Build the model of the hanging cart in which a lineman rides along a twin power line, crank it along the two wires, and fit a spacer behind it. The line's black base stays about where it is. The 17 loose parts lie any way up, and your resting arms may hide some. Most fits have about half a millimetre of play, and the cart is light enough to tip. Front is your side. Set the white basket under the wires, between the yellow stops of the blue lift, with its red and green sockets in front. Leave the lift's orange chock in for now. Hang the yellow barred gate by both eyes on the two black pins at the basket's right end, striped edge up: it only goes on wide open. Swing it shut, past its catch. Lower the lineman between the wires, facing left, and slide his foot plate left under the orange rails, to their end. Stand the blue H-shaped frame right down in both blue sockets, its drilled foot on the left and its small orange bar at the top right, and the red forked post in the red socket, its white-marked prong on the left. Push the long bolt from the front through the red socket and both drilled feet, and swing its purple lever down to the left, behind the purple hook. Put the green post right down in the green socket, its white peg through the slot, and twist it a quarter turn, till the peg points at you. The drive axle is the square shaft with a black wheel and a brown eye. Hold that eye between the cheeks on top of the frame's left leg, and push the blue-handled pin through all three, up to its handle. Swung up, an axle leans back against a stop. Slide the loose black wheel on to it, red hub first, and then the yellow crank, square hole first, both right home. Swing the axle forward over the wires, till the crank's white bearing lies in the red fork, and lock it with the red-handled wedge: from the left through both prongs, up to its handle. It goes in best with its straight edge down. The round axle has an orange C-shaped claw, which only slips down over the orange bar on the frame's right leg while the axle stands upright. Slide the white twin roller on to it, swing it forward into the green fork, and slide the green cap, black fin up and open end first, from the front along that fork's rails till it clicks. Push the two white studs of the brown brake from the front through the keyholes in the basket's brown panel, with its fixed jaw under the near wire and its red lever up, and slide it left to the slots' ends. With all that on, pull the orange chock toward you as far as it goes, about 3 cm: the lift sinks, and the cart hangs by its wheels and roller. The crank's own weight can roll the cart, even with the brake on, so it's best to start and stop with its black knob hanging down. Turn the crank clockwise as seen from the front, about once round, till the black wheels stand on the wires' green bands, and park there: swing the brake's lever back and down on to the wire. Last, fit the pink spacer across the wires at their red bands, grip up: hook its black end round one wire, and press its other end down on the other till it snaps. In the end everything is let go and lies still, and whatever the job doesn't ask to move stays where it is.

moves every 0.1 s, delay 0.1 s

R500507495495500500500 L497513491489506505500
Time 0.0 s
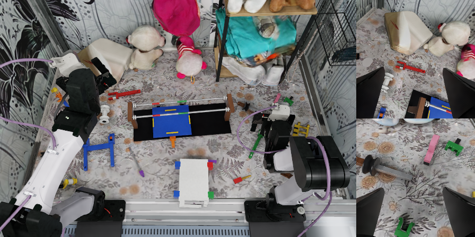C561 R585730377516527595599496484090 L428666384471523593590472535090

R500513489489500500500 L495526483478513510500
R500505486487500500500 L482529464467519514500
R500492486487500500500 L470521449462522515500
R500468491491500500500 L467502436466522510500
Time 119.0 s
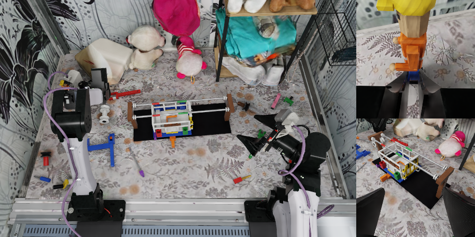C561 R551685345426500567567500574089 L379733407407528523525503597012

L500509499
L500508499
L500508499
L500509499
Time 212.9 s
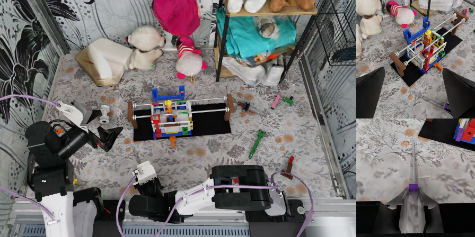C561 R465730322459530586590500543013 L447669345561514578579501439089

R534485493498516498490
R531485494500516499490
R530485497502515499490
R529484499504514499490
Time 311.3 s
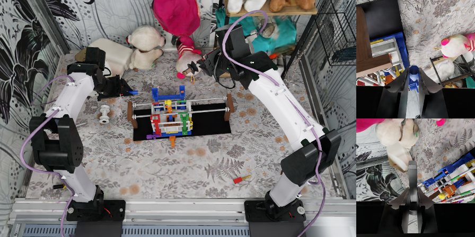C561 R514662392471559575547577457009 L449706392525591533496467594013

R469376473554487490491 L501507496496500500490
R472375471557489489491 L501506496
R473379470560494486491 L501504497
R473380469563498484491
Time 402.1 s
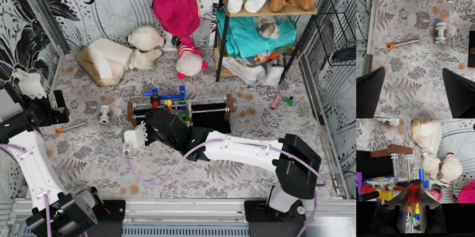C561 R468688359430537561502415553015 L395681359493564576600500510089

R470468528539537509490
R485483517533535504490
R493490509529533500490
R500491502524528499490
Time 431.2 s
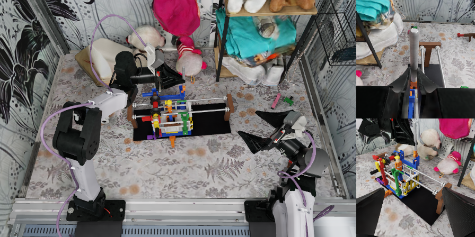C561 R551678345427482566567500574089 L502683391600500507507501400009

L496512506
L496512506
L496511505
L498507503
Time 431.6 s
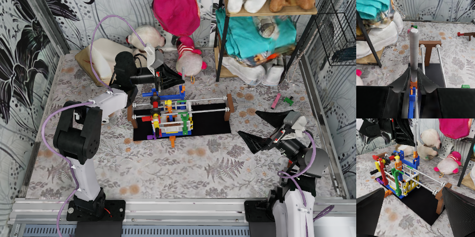C561 R551678345427482566567500574089 L501685392600500507507501400009

L499503501
hold
hold
hold
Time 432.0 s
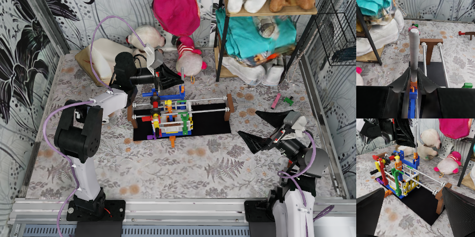C561 R551678345427482566567500574089 L501686392600500508508500400009

hold
hold
L499502500
L498502501
L498502501
L498502501
L499502501
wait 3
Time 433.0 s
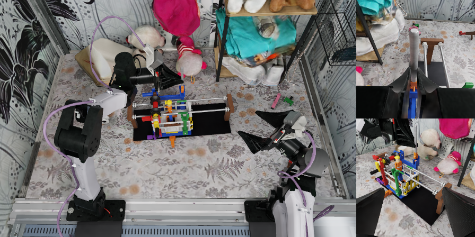C561 R551678345427482566567500574089 L501686393600500508508500400009

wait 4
L501501500
L500503500
L500504499
L500505499
L500506499
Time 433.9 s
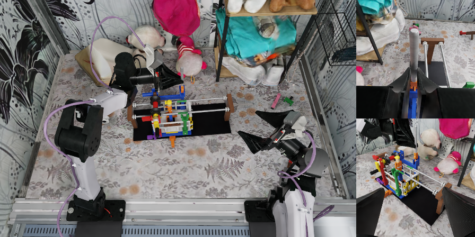C561 R551678345427482566567500574089 L501687393600500508508500400009

L500507498
L500509498
L500509497
L499510497
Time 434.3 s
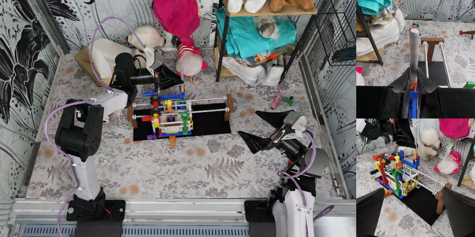C561 R551678345427482566567500574089 L501687393600500508508501400009

L499510497
L500509498
L500508498
L500507498
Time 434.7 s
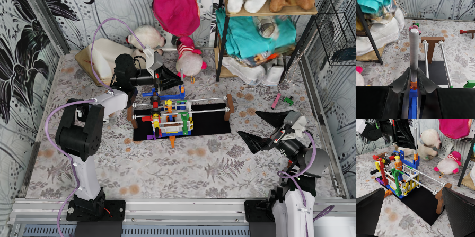C561 R551678345427482566567500574089 L501688393600500508508501400009

L500507497
L500507497
L500507497
L500506498
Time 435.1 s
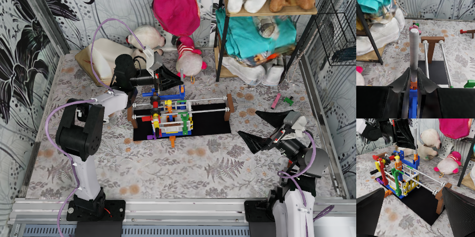C561 R551678345427482566567500574089 L500688393600500508508501400009

L500504498
L501502499
hold
hold
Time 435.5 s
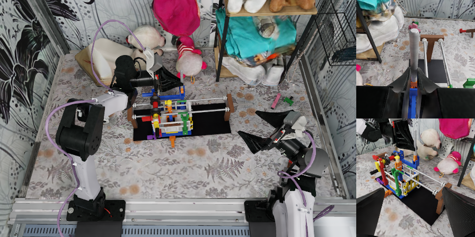C561 R551678345427482566567500574089 L500689392600500508508500400009

hold
L500501500
L500503500500500500491
L500505500
L500507500
L500507501
L500506501
L500503500
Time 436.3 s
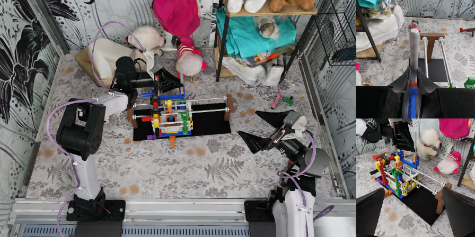C561 R551678345427482566567500574089 L500691392600500508508500400009

hold
hold
hold
L500501501494501499491
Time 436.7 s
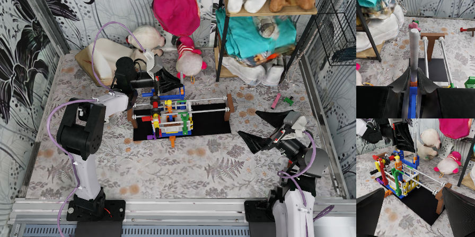C561 R551678345427482566567500574089 L500691392600500508508500400009

L500501501488501498491
L500501504483501498491
L499500508480501498491
L500500508483501499491
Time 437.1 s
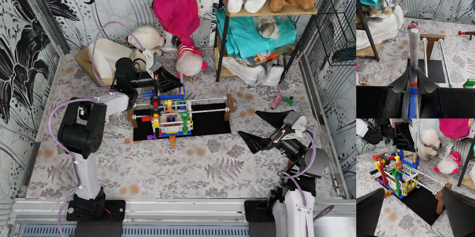C561 R551678345427482566567500574089 L500691393600499509509493401009

L500501508488501500491
L500501504493501500491
L500501503495501500491
L500500502496501500491
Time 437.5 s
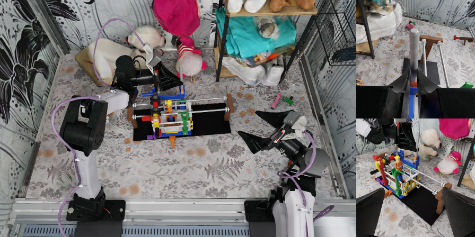C561 R551678345427482566567500574089 L500691395600499509509483402009

L500500502497501501491
L500500503
L501500503
L500500502
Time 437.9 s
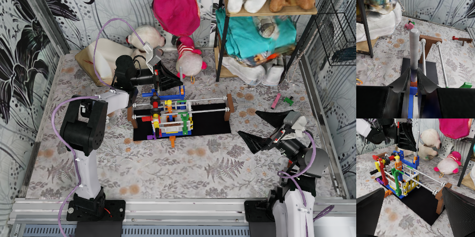C561 R551678345427482566567500574089 L500691395600499509508480402009

hold
hold
hold
hold
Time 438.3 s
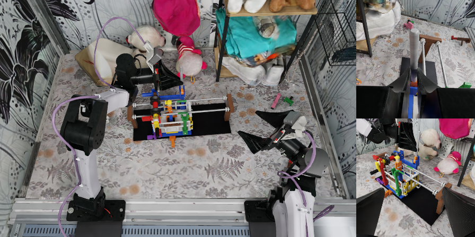C561 R551678345427482566567500574089 L500692395600500508508479403009

hold
L500500500501500500521
L500500500501500500521
L500500500501500500519
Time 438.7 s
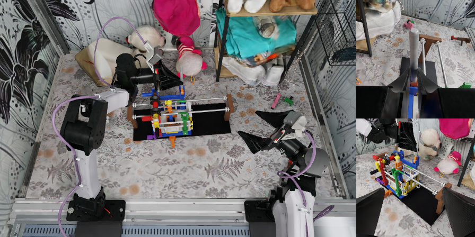C561 R551678345427482566567500574089 L500692395600500508508478403019

L500497501
L500495501503499499500
L500494501503499499500
L500495500503500499500
L498494499
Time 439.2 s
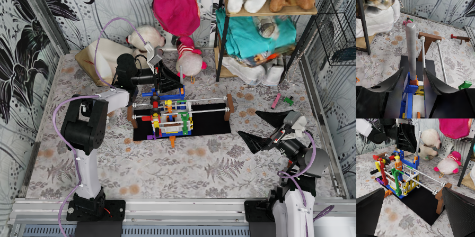C561 R551678345427482566567500574089 L500693395600501508508477403029

L496494498
L490493497
L484491496500501500500
L478489495
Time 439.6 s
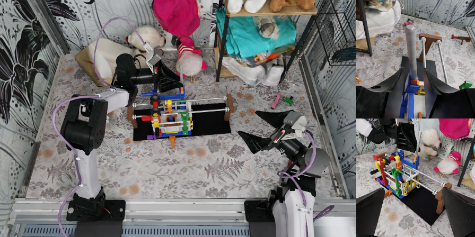C561 R551678345427482566567500574089 L499692396600500508507479402029

L475486493
L467483489495497500500
L461478486492494501500
L444481486487482503500
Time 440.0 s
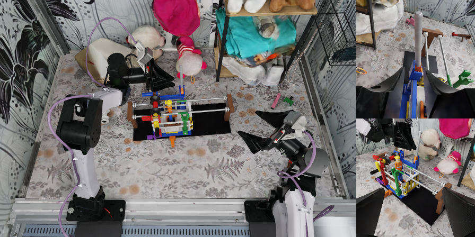C561 R551678345427482566567500574089 L491692397600501510510477403029

L431487489483472506500
L422503489478464510500
L419517491475460514500
L420534490470459518507
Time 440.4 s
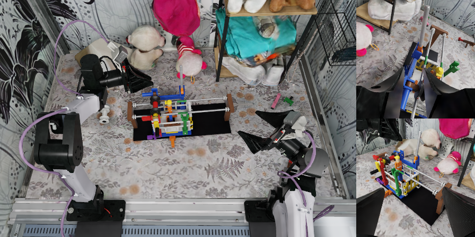C561 R551678345427482566567500574089 L466686394591510539540466415029

L420546487465459521507
L420554483461459524513
L419555480459459527509
L422549480460462531514
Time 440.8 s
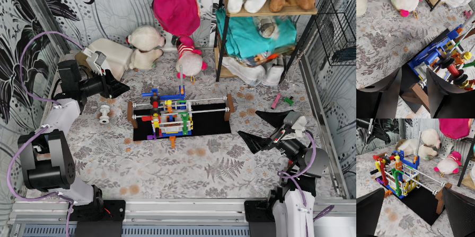C561 R551678345427482566567500574089 L445696393568538562573456447040

L423542481462465533509
L429545484462470535514
L432554485460473536509
L445562488460478533514
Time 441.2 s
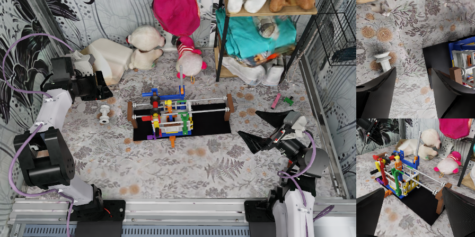C561 R551678345427482566567500574089 L424707392530574561595471488057

L457561492462483531509
L482550497471490521508
L502538502480495512500
L510522500489497506500
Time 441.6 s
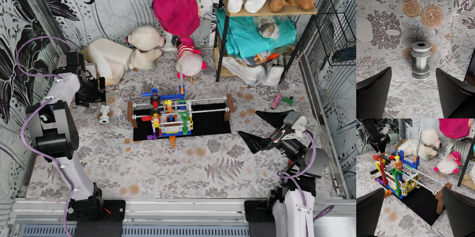C561 R551678345427482566567500574089 L413726393501594533600496507069

L510510500494497503500
L506501500498497502500
L503498500499497501500
L502499499
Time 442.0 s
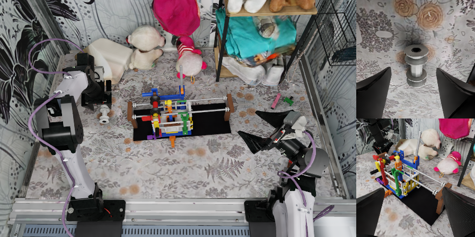C561 R551678345427482566567500574089 L415731393499596527600499507069

L502499499
L502498499
L502499499
L502499499
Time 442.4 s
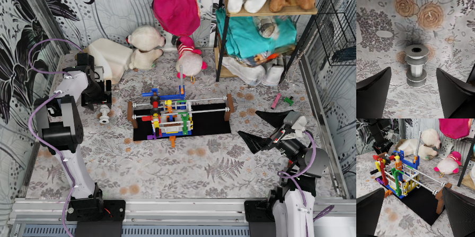C561 R551678345427482566567500574089 L415731393498596527600500508069

L502499499
hold
hold
hold
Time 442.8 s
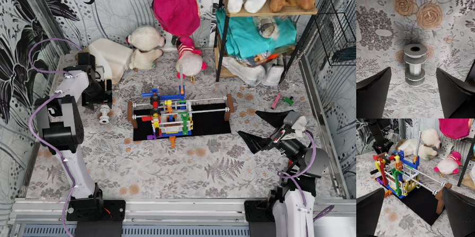C561 R551678345427482566567500574089 L416731393497596527600500509069

hold
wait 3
L500504503500500500496
L501508504
L501516507500500500489
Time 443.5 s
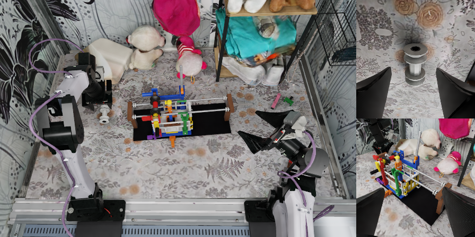C561 R551678345427482566567500574089 L416731393497597526600500509068

L502522509500500500491
L502523511501500500494
L501522511
L501516509
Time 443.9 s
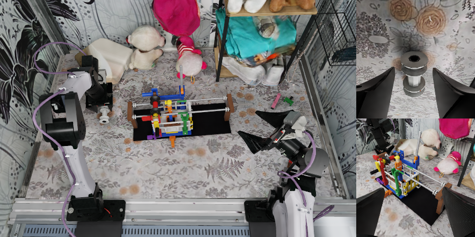C561 R551678345427482566567500574089 L416738394498597523600500509058

L500510508
L500506505
L501505502
L501505500
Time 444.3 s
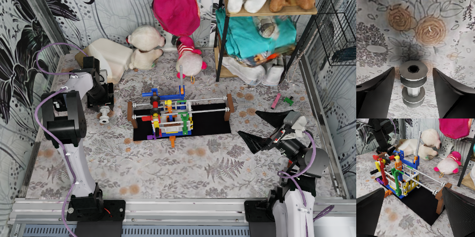C561 R551678345427482566567500574089 L416740396497597525600500509058

L501505499
L501505499
L500505498
L500505497499500500460
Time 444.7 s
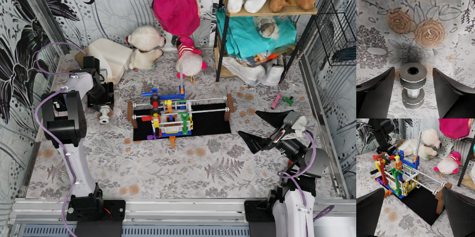C561 R551678345427482566567500574089 L416740397497596526600500509058

L500504496498500500460
L500503498499500500460
L500502498499500500461
L500502498499500500461
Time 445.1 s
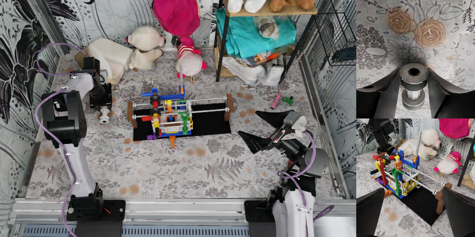C561 R551678345427482566567500574089 L416741397497597526600500509040

L500502498499500500461
L500502498
L500502498
L500502498
L500502498
L500502498
L500502498
L500501498
L501502498
L500501498
L500501498
L500501498
L500501498
L500501498
L500497498
L499493497
L501481498
L502469499501501499490
L510453502506504496490
L517437508513506493490
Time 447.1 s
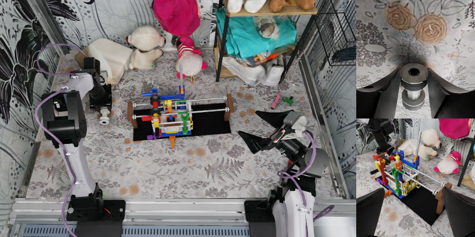C561 R551678345427482566567500574089 L416741394497597522600500509040

L526416516523509490490
L532397522531511488490
L537385523536513486490
L540385520537513486490
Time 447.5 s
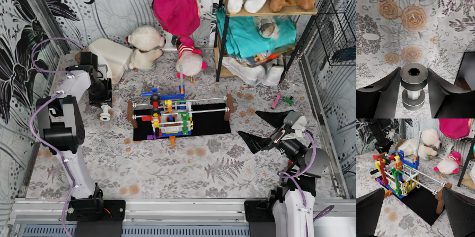C561 R551678345427482566567500574089 L422726395505594533600493505040

L543391520538514486490
L546394521539513487490
L551395521540513486490
L555393521541512486490
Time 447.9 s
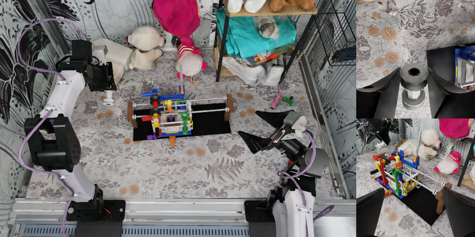C561 R551678345427482566567500574089 L434699399521578558598481489040

L562394519543512485490
L566394518544512484490
L571398515544512483490
L573397515545512483490
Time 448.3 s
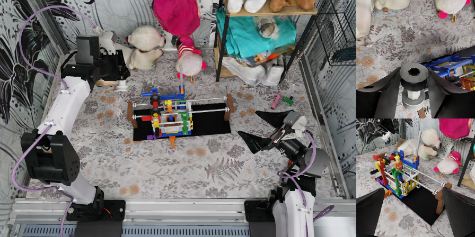C561 R551678345427482566567500574089 L450684403534559573594476475040

L574401513545511483490
L574401511545510483490
L570405508543509483490
L566408506542508483490
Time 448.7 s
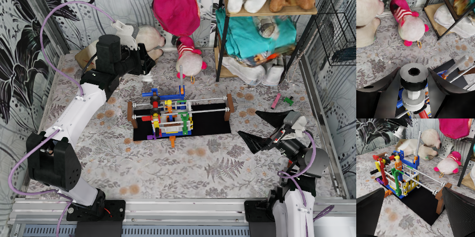C561 R551678345427482566567500574089 L475672405551534579586475456040

L556418506537506484490
L548432507532505486490
L536446507526503488490
L528451505523502489490
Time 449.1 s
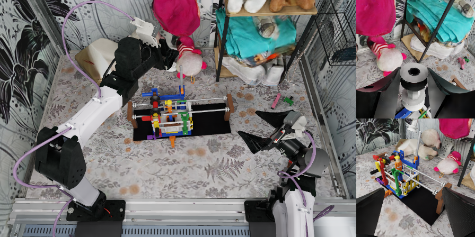C561 R551678345427482566567500574089 L496663407561509579579479442040

L516457503520501490490
L510462500517502491490
L507464497515502492490
L505466497513502493490
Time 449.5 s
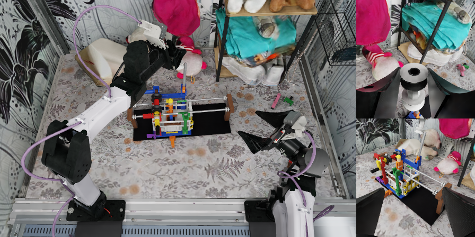C561 R551678345427482566567500574089 L499663409560503580578480441040

L505465496512502494490
L505462495512502494490
L505461494512503494490
L503461495512502494490
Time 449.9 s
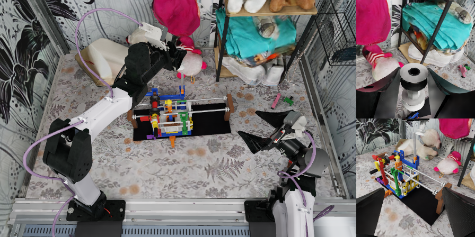C561 R551678345427482566567500574089 L500664409560502580579480442040

L501461496512502494490
L500462496511502495490
L500464496511502495490
L500468496509501496490
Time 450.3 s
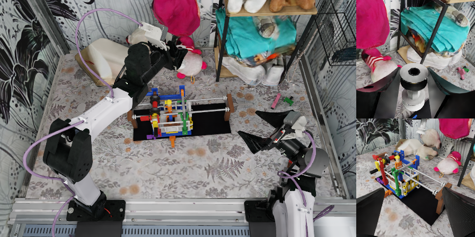C561 R551678345427482566567500574089 L500662409561499580578481440040

L500472496507501496490
L499477496505500497490
L498481497504500498490
L498483497503500499490
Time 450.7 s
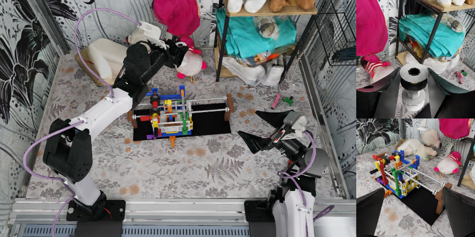C561 R551678345427482566567500574089 L501659409561494579577482439040

L498486497
L499491498
hold
L500506501
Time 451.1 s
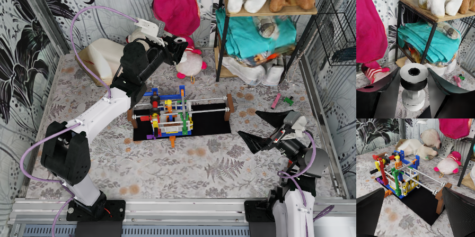C561 R551678345427482566567500574089 L500653408561489578576482438040

L500509502
L500509502
L501509502
L501509502
L501508502
L500507502
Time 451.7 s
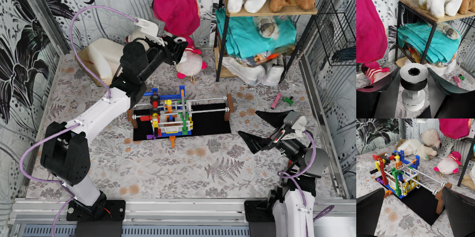C561 R551678345427482566567500574089 L500653407561490578576482438040

L500506502
L500505502
L501505502
L501504501
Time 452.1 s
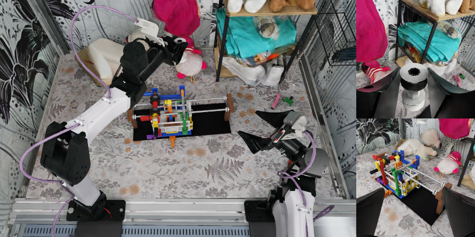C561 R551678345427482566567500574089 L500654407561490578577483438040

L501504501
L501504501
L500504502
L500504502
L500504502
L501503501
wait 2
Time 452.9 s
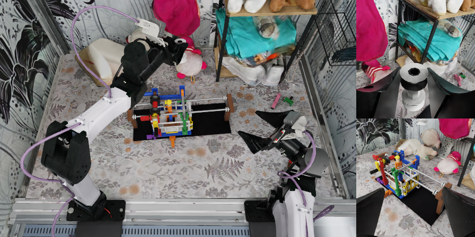C561 R551678345427482566567500574089 L500655408561491578577482438040

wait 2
R499500510494503504500 L490498505500498499490
R499501519489506508500 L479497510500495499490
R486509533474507515500 L458495520500491499490
R475514542462507520500 L436492530500486499490
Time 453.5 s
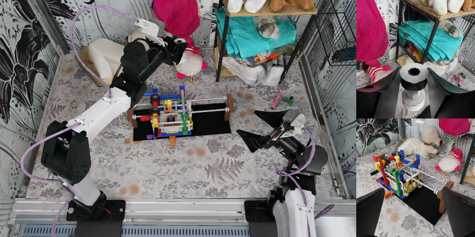C561 R549680348429484568568512573089 L498655409560491579578483439040

R462522545451506519484 L428490533501484499490
R458529545445507517484 L431488530501484499490
R456531540444507510472 L452488519501489499490
R454529534446506505483 L468487512501492499490
